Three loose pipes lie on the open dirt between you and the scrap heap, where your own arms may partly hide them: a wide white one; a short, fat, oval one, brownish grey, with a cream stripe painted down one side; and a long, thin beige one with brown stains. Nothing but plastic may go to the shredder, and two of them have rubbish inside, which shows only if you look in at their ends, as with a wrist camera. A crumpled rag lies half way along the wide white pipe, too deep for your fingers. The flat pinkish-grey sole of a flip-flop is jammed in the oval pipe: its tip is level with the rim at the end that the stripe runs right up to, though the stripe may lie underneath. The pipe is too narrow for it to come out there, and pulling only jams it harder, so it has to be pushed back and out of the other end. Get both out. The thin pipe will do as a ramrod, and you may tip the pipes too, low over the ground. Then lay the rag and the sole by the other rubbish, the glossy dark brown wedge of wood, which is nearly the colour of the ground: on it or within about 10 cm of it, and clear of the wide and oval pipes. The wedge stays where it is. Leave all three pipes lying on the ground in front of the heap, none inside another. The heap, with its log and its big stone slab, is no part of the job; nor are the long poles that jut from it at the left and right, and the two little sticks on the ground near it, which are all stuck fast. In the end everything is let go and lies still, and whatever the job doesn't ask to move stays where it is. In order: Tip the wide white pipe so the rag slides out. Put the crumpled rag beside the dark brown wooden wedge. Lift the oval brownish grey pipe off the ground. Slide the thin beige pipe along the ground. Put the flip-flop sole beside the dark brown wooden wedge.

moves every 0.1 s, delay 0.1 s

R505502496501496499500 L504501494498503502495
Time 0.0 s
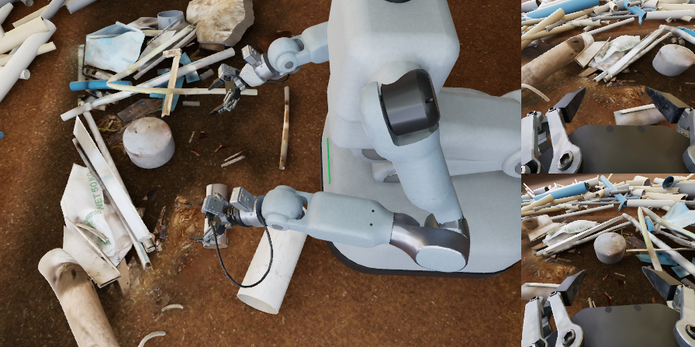C559 R459768476420560490488501599102e606709508 L454769371421560514518500598101e602711336

R510505493502492499500 L507501489495506504495
R518509489504487498500 L513505479492509506488
R523512485504484496500 L516506476491512508490
R525512484504483496500 L520509471489513507485
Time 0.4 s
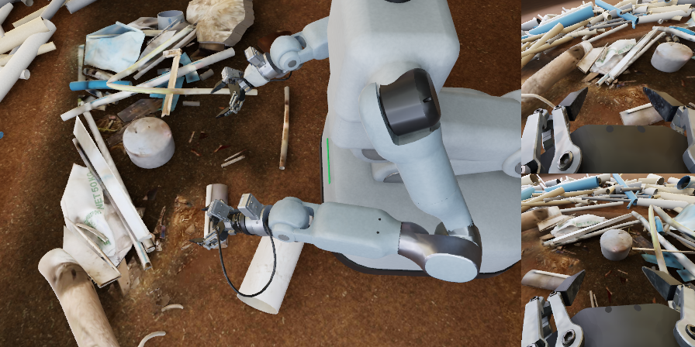C559 R464770473424562481474498597102e605705515 L457768367418553519528509595093e604705328

R525511484505483497500e490478537 L520509471489513507490
R526512484505482497500e486478537 L519508471489513508485
R526512482505481496500 L520509470490513508489
R524512484505482496500 L519508471490513508484
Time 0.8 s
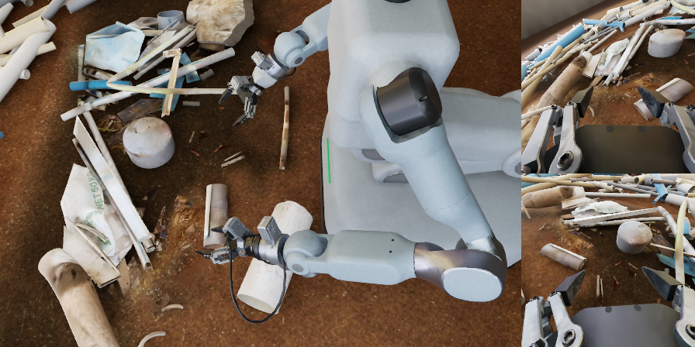C559 R474775466434567467450493586102e602697529 L464769357416545529544528585076e606694316

R523512484504483497500 L519509469489512508489
R523512485505483497500 L519508470489512508485
R524512485505482496500 L519509470489512507490
R523511484504482497500 L518508470489513508490
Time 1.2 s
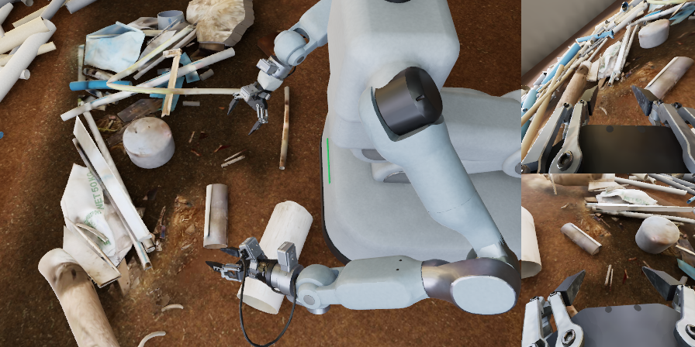C559 R484780459447573456429491570102e595691537 L471770347416539539554547570059e606686309

R523511485505483497500 L518508469490513508494
R524512485505483497500 L518509468490512508500
R523511484504482497500 L517508469489512508500
R523511485504482497500 L516509472490512508500e477487478
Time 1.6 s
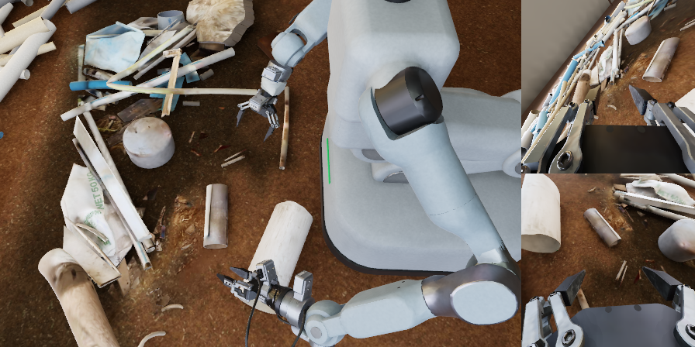C559 R494784453463578450413490549102e588689542 L479772337421535550559563550051e601681303

R522511485505482497500 L514509473491513508500e440461450
R521510485505483497500 L518515479490515506500
R520510485504484497500 L525519482489517505500e424469467
R519509486504485497500 L525522484490516503500
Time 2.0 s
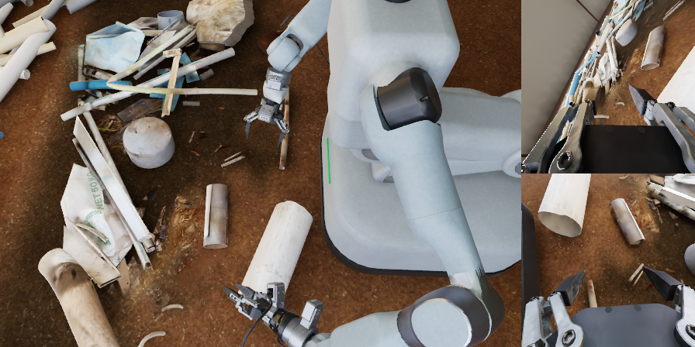C559 R504789446480583448403492524102e580691543 L483773328426531560557577530051e581671289

R518509487503486497500 L521522486490516504500
R516508488503487498500 L515519488492515505500
R515508489503488498500 L512518488492514504500e477513504
R514506489503489498500 L511517490493513504500
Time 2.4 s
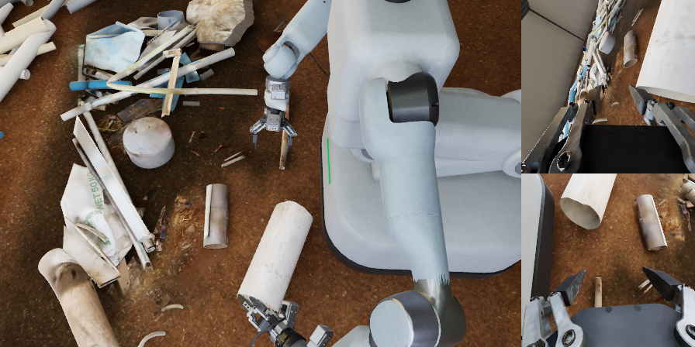C559 R512793441494586450400495504102e573694542 L492781324440534572555583507051e566671287

R512506491502490498500 L508515491494511504500
R507503494501494499500 L504510493496505502500
R505503496501496500500 L502507494497504502500
R507504496502495499500 L505507496496506502500
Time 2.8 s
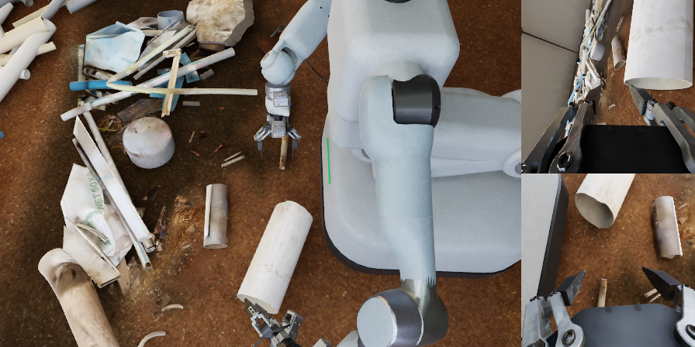C559 R516794438501588452400497492102e569697541 L496786322449537577552585493051e562676289

R506503495501495499500 L503507495497505502500e488503501
R504502496501496499500 L503505496498504501500e488502501
R505503497501496499500 L505508497497505501500
R504502496501497500500 L504505497497504501500
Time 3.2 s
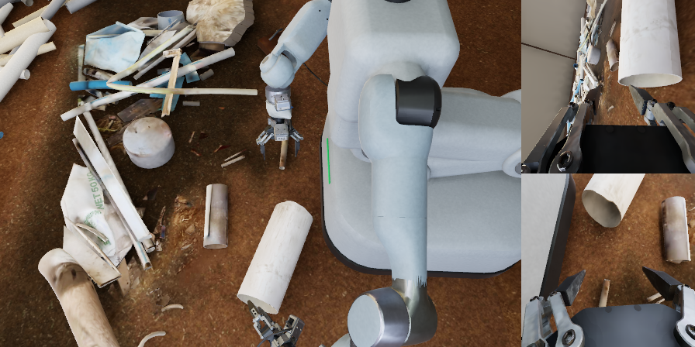C559 R519796437506589454401499486102e567698539 L498788321454539580549586486051e559678290

R504502497501497500500 L502505497497504501500
R505502496501496499500 L504505497498505502500
R503501497 L501503497
Re502503497 L500503498
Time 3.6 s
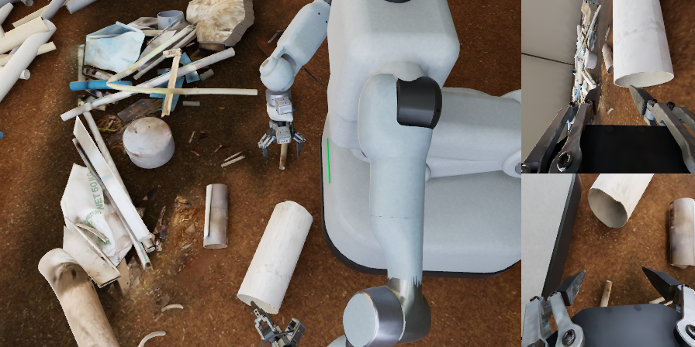C559 R521796436508589455402500481102e566699538 L499790320458540581546587481051e557680291

Re504502498 Le496497498
Le497496498
hold
L500499498
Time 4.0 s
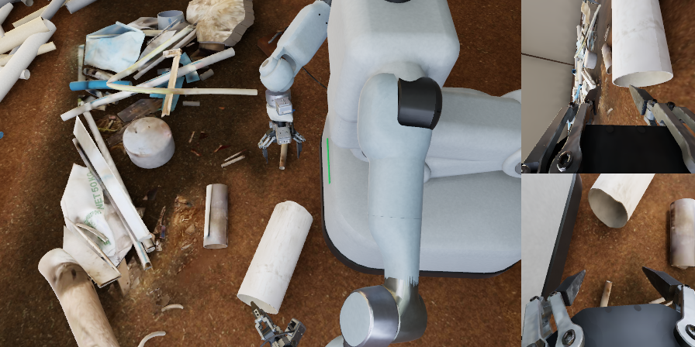C559 R521796435508589456402500481102e566700538 L499791321458540581546587481051e556680291

hold
hold
hold
hold
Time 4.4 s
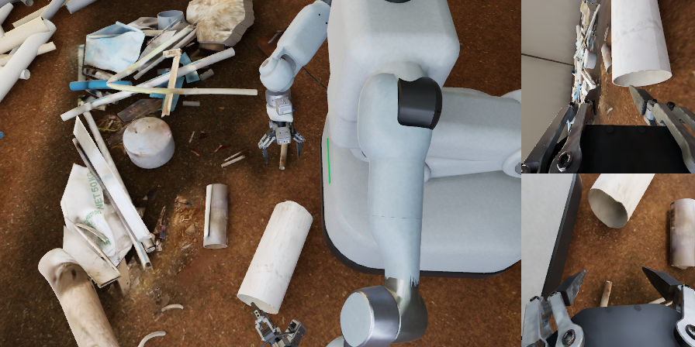C559 R521796435508589456402500481102e566700538 L499790320458540581546587481051e556680291

hold
L496504507
L492507514
L489509521
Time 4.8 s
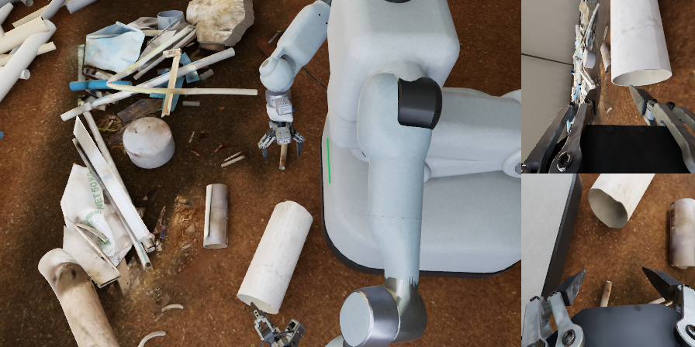C559 R521797435508589456402500481102e566700538 L498792321458541581546586480051e556680291

L488509522500499500500
L487509522
L488508523
L489508520e489506505
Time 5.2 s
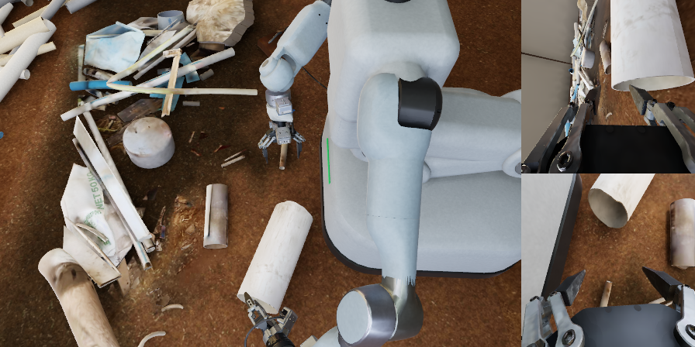C559 R521797435508589456402500481102e566700538 L494796329457542580547586480051e555683292

L490507517e488505504
Re505503497 L498506510500501500460
Re505503497 L500502505500501500460
L500500500500500500461
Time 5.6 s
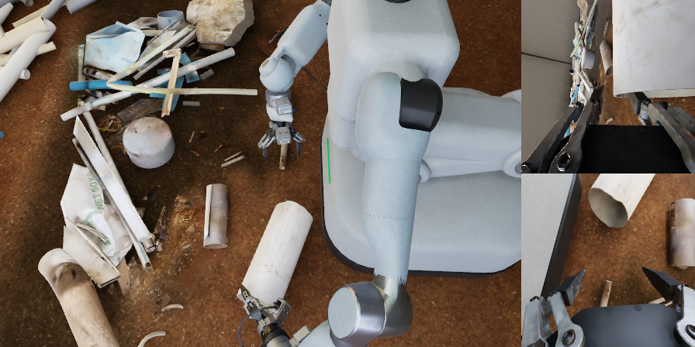C559 R521797436508589456402500481102e567700537 L491798334457541581546586481031e552685294

L500500500500500500479
L501500500500500500493
L501500500500500500493
L501500500500500500493
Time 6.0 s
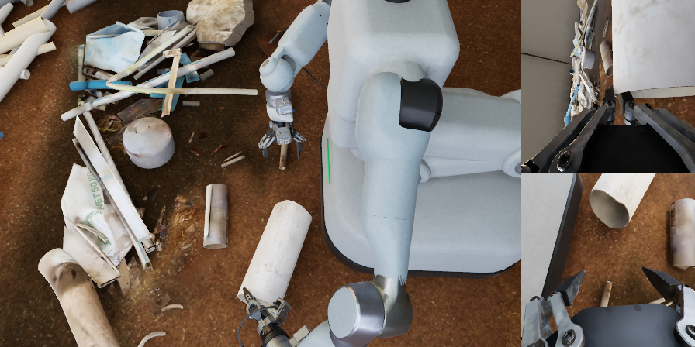C559 R521797435509589456402500481102e567701537 L491798334457541581546587481008e552683293

L504490503496499501493
L508479507492498503493
L511468514492498504493
L512464519492498504493
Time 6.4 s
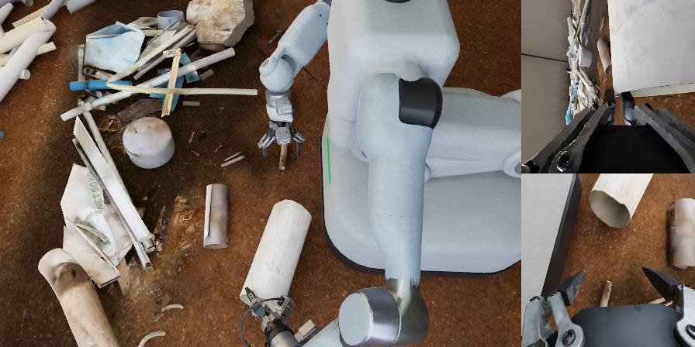C559 R521797436508589456402500481102e568701537 L493794334454547575545585473008e555673288

L512465520492498504493
L513466522492497504493
L514466524491497504493
L514467525491497503493
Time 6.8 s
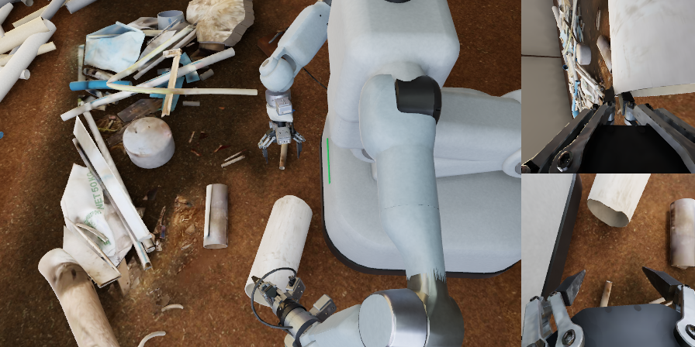C559 R521797435508589456402500481102e568701537 L497782338448556564541583461008e558652282

L514468527491497503493
Re505503497 L515469528491497503493
Re506503496 L514471528492498503493
L513473529491498503493
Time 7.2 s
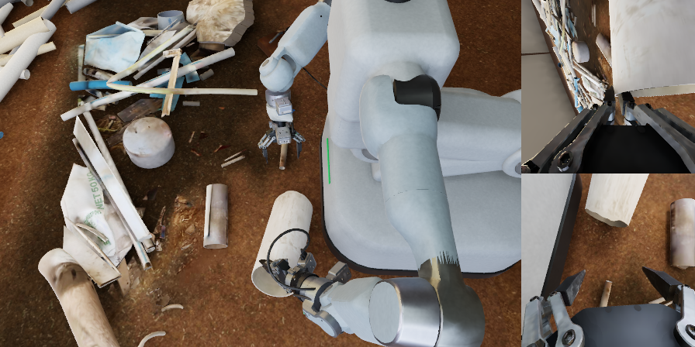C559 R521797435508589456402500481102e568701537 L502770346442563552539577450008e558637281

L514474531490497503493
L513476530491497502493
L512478532491497502493
L513478534490497502493
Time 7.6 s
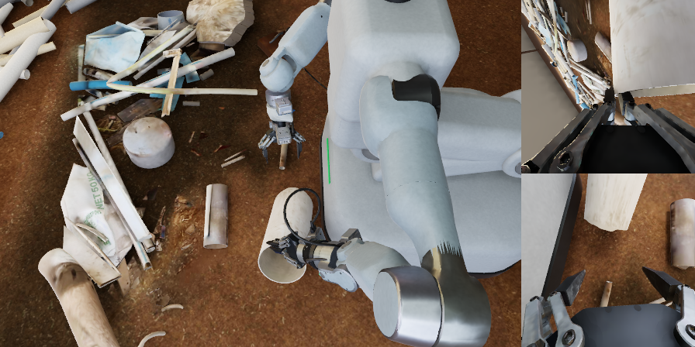C559 R521797435508589456402500481102e569701536 L507762355437568538537569438008e557631282

L511481530493497501493
L509484525496500498493
L504491514498499500493
Re505503497 L501495508499497503494e525511499
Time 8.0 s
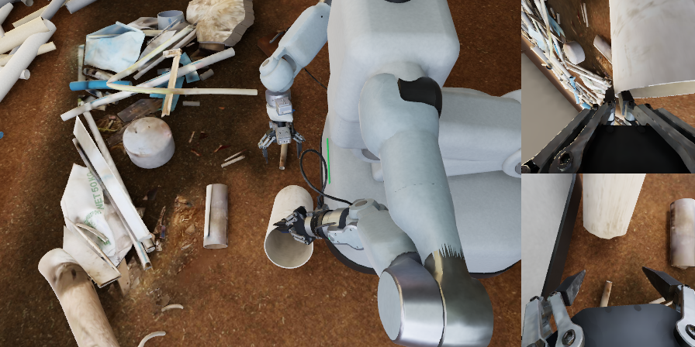C559 R521797435508589456402500481102e569701536 L511756364437572530539562432007e559633281

Re506503496 L501494510495496504494e537518500
L500494510496497504494e542523501
L499494512498497503494e534522501
L497496503501496503494e553512505
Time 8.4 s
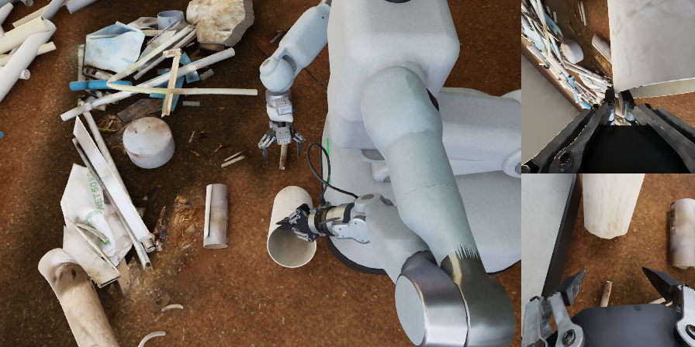C559 R521797435509589456402500481102e570702535 L512755364436572526539560430007e568634282

L495498490503496502494e567500511
L493501474504494501494
L493503463503494501494
L495504464502496501494
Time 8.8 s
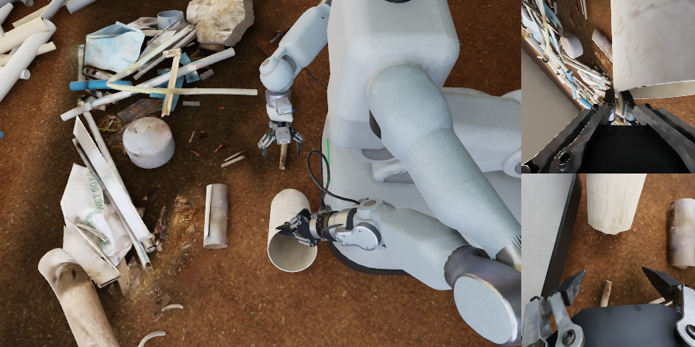C559 R521797436508589456402500481102e570702535 L512755358434571525543563435007e588633285

L498507463503496501494e526491511
L498508461505495501494e520493509
L498508463504495500494
L499509464504495500494
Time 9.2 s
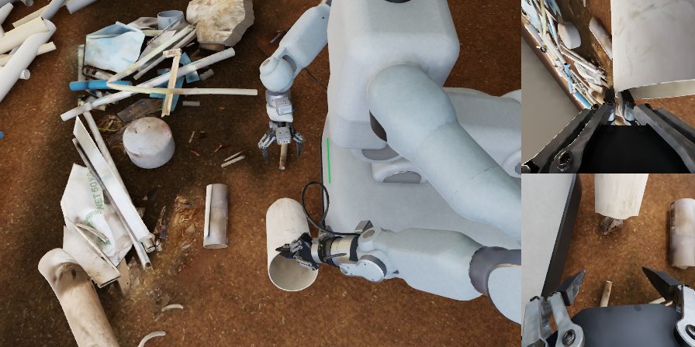C559 R521797435508589456402500481102e571702535 L512758345432569526547568443007e597630289

Re505503496 L502512464506495500494
Re506503496 L502511469505496501494
L502513468505496501494e492504496
L504515467507495500494e487506493
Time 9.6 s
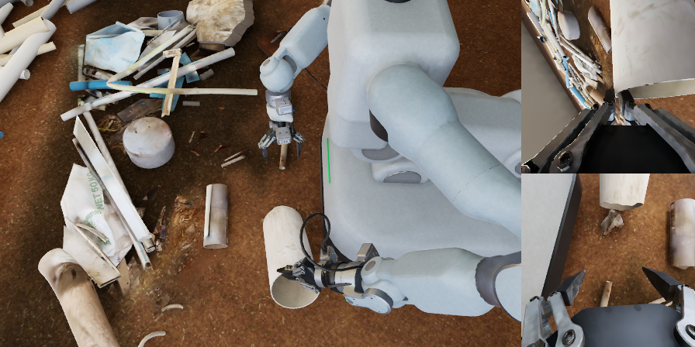C559 R521797435508589456402500481102e572703534 L513762333430566528550573453007e599630290

L504513473505497500494
L505515474506497500494
L505518471508496500494
L504514477504497500494
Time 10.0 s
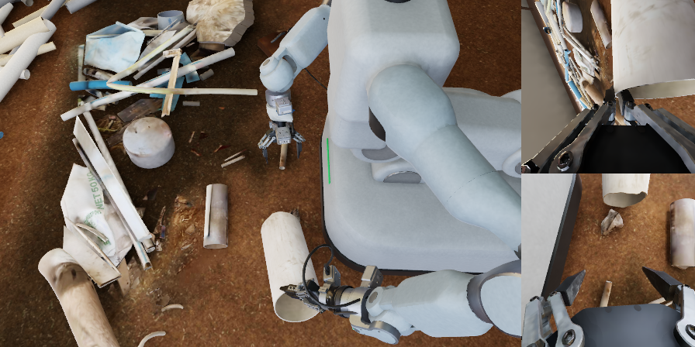C559 R521797435508589456402500481102e572703534 L515767323429562532552578464007e595634288

R501502489 L505515478505498501494
R503503480 L506518477509497501494
R506503473e503516480 L508524472508496500494
R505504473e504517479 L507524474508496501494e500531501
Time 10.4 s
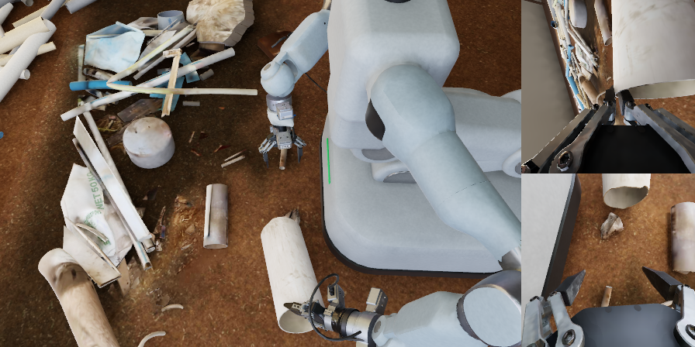C559 R521797430508589456402499481102e572706531 L517773315427558536553582476007e592641287

R506504473 L506523476508497501494e512536508
R507504475 L505523477508497501494
R506503477 L504522480507497501494
R504503478 L503521482506498502494e519541518
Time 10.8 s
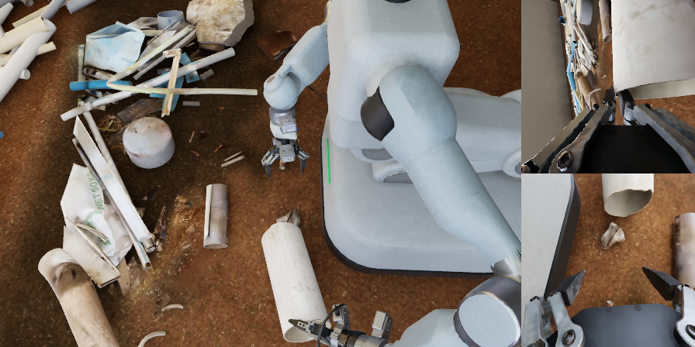C559 R523799420508589456402500481102e573712523 L521782308425552540553584489007e596655290

R503503480e506511480 L502519484506498502494e519542521
R503503481e508511479 L501519483506497501494
R504502483 L499516485505498501494
R503503487 L499515487504499501494e502533516
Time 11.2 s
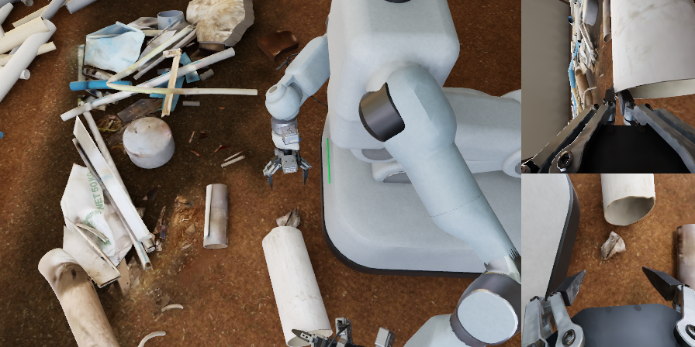C559 R524800412508589455402499481102e574716516 L523790304423547544551586499007e601670296

R503502492 L499509490e507523515
R502502493e510505487 L498507490501498501494
R500502492e512506484 L497507492502498501494
R503501492 L497506492
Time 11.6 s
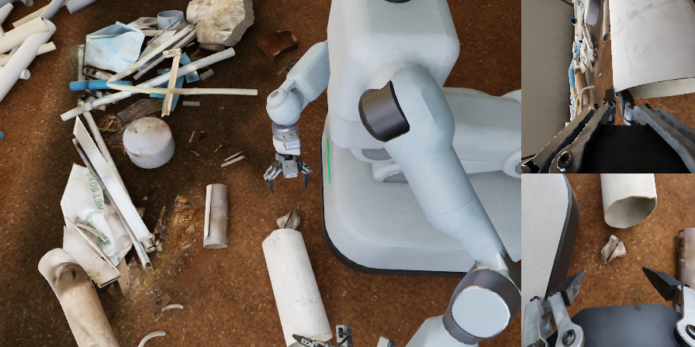C559 R525800408508589456402499481102e575718511 L523794301423544546551586503007e601680301

R501501495 L497505494501499501494
R501502495 L497505494502500501494e497518510
R501501494e510503487 L498505494e499517511
R501501495e513504485 L498505493501498501494
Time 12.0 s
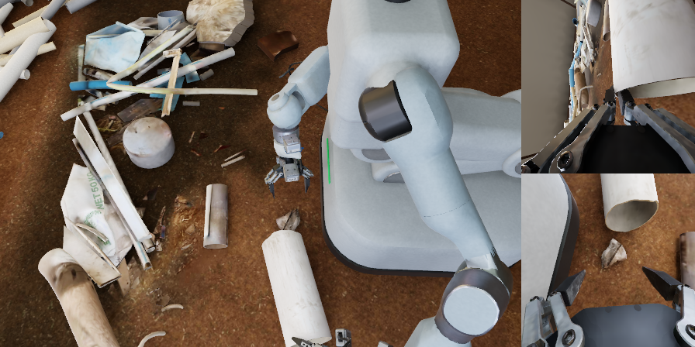C559 R526801405508589456402499481102e577720508 L523797301423543548551586505007e599685304

R502501493 L497505494501499501494
R502501497 L497502495501499501539
L497500496500499501539
L499500497500500500531
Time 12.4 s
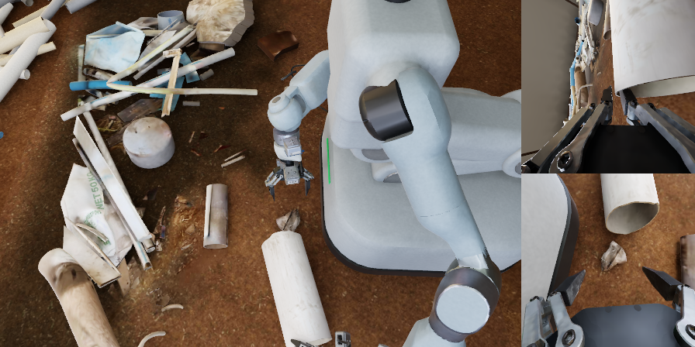C559 R526801403508589455402500481102e580721504 L523798299422541547550586507023e597689305

L500500498500500500512
hold
hold
hold
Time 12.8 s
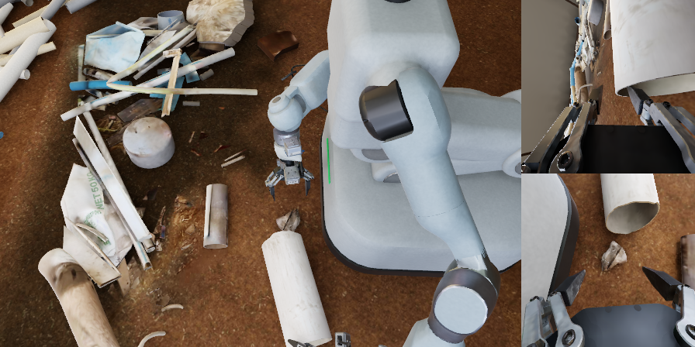C559 R526801403508589456402500481102e580721504 L523798299422541547550586507044e597688305

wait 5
R499506498499504500500 L506494496
R498511495499508499500 L512489492
R499517493500514498500 L521483488
R498520491499518498500e532500472 L524480487
R502514494499511498500e526499478 L517488492
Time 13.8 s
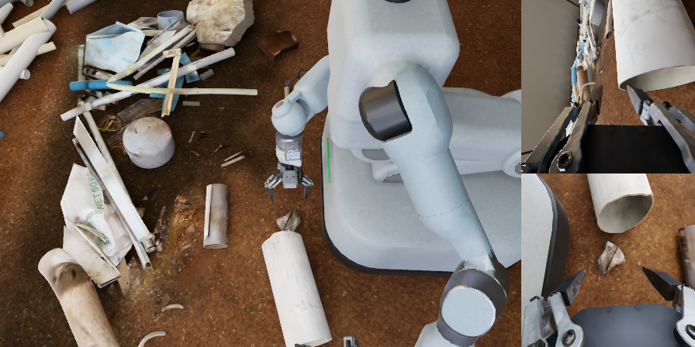C559 R525805401502589454400500495102e586721500 L528793295422541547549587507044e599684303

R502516495500512498500 L512492495
R495520493499517499500 L511489495
R501523491499517497500 L508493496
R502523493500514497500 L503498500
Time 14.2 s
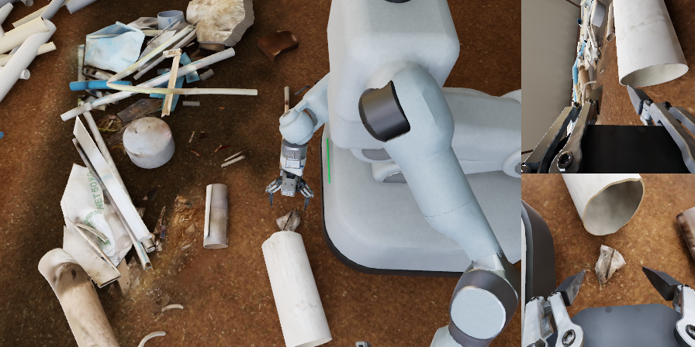C559 R524812398494588453401501516102e595720490 L533789292422541547550586507044e600680301

R500520492500509498500
R500520492500505499500
R498520492
R498520491e486506497
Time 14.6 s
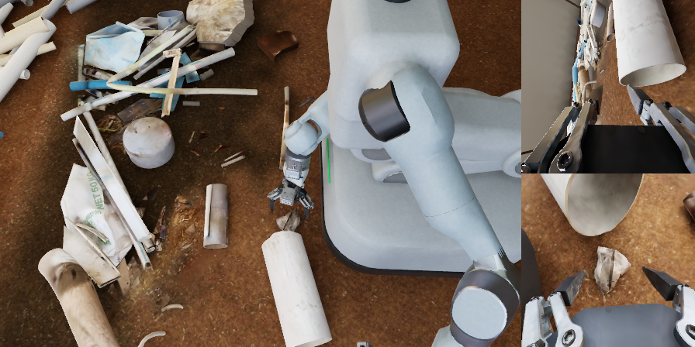C559 R524820395490588454404503527102e598720482 L534788292422541547550586507044e601680301

R496512495500500500460e487505502
R497504499500499500460
R498501500500500500460
R498500500500500500460
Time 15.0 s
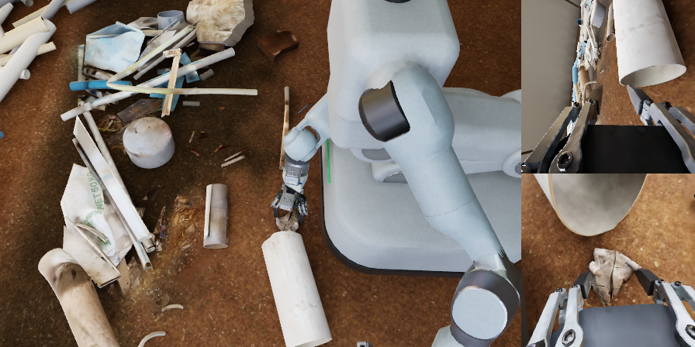C559 R524824393490588454404504527071e595722481 L534788292422541547550586507044e601680301

R499501501500500500460
R499501501500500500460
R499501501500500500460
R497489503
